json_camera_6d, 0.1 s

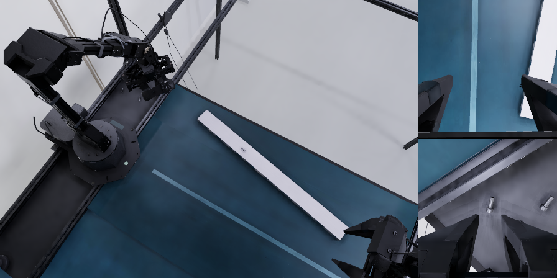R -181 -171 1060, 2 35 94, -89 43 -14, 19. L 288 229 695, -55 1 84, 49 -81 33, 62. Camera 950, 0 -38 -93
{"right": {"position": [-0.181, -0.171, 1.060], "rotation": [0.455, 0.831, -0.320, -0.890, 0.432, -0.144], "gripper": 0.019}, "left": {"position": [0.288, 0.229, 0.695], "rotation": [-0.678, -0.588, -0.440, 0.490, -0.809, 0.326], "gripper": 0.062}}

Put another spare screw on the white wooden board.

{"right": {"position": [-0.180, -0.163, 1.073], "rotation": [0.455, 0.823, -0.340, -0.890, 0.425, -0.162], "gripper": 0.020}, "left": {"position": [0.288, 0.229, 0.695], "rotation": [-0.678, -0.588, -0.441, 0.490, -0.809, 0.326], "gripper": 0.063}}
